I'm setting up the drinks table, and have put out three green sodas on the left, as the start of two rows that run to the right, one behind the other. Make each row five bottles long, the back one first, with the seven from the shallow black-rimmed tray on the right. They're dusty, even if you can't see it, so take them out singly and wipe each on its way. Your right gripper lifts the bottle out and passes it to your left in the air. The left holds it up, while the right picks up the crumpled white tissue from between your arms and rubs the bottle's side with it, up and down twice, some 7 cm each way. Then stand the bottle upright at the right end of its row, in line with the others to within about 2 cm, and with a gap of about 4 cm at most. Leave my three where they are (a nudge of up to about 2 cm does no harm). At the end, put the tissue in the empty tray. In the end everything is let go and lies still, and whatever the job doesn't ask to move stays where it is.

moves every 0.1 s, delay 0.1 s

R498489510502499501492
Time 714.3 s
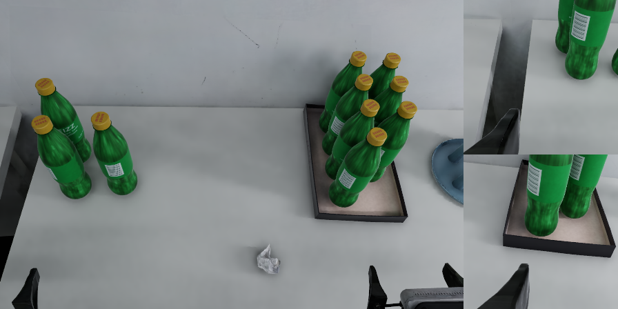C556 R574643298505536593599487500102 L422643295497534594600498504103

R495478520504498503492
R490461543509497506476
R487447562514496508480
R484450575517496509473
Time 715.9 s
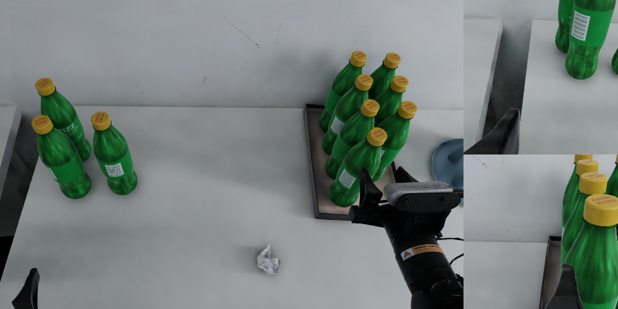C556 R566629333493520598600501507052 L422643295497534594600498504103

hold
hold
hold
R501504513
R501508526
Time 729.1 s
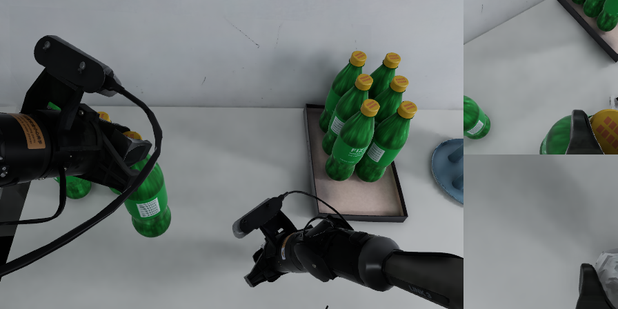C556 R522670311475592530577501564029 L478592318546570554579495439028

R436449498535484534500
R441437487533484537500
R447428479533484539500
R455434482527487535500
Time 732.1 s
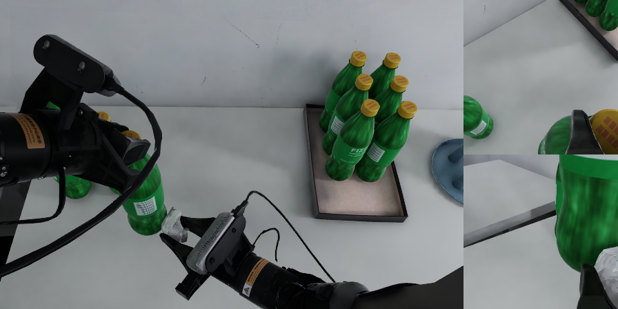C556 R484638310418520554555501583028 L477592318545570555579497439028

R502463498
R502458498
R501458498
R501467498
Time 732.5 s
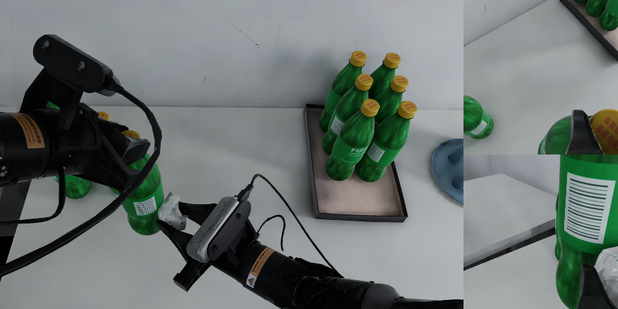C556 R484625310418519554555501583028 L477592318545570555579497439028

R501476498
R500495499
R500511499
R499529500
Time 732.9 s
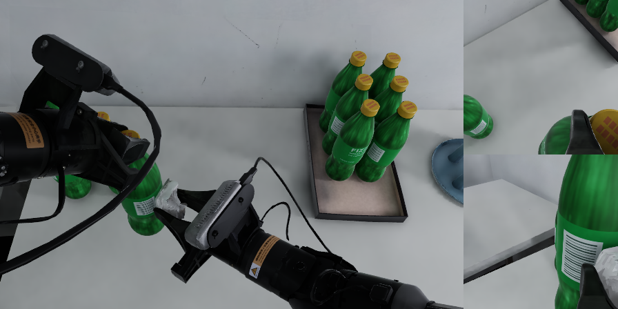C556 R484617310418519554555501583028 L477592318545570555580496440028

R499545500
R500558500499500497500
R501568499497500495500 L502498499
R502560499497500494500 L502497499
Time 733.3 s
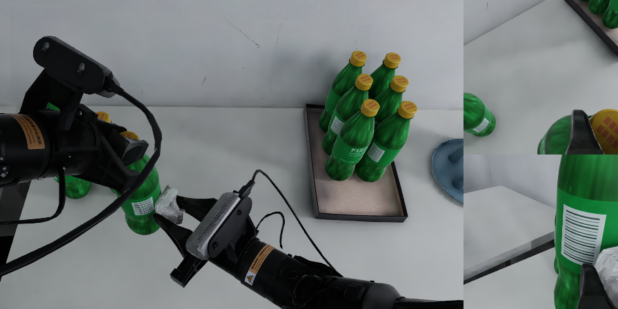C556 R483625311418514555556501583028 L476592318544571555580497440028

R503549499497500495500 L502497500
R504526498497499495500 L502497500
R504510497497499495500 L501497500
R504492496496499495500 L501497500
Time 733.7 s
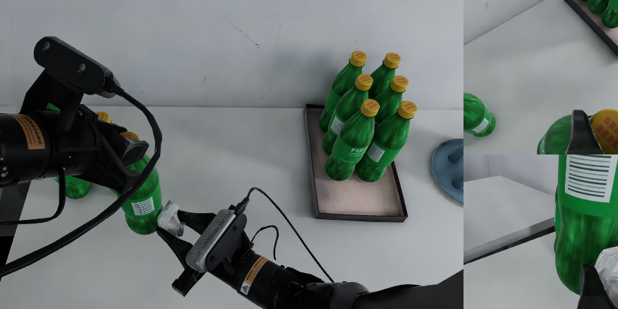C556 R482634311418515555556500583028 L477592318544571555580497440028

R504476496496499495500 L501498500
R503464497497499497500
R501455498 L499502501
R501462498 L499503500
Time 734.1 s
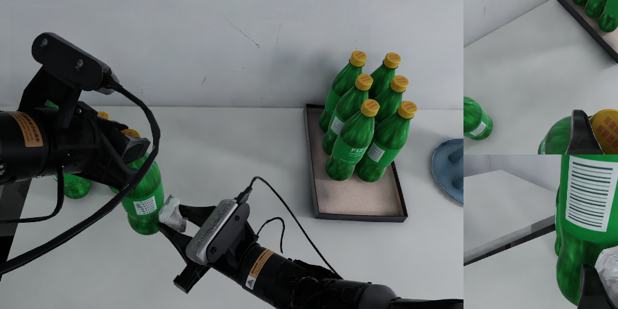C556 R484626310418520554555501583028 L477591318546570555579496439028

R501471499 L499503500
R500491500 L499503500
R500507500 L499503500
R499525501 L499503500
